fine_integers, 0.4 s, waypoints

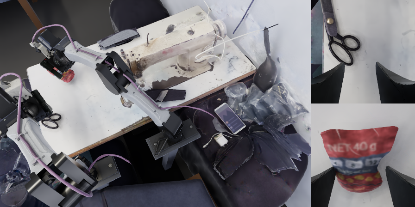R 512 149 57, 44 41 -80, 62 -78 -6, 76. L 280 248 150, 71 -8 -70, 3 -99 14, 47. Camera -203 -9 857, 40 -19 -90, -44 -90 -1
51159,14931,5747,-26054,-8803,-8440,7647,28028,24773,14953,27912,1168,11518,4691

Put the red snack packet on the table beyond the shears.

52115,14940,5279,-25904,-8741,-8834,4039,28012,24767,14947,27912,1168,11519,4710
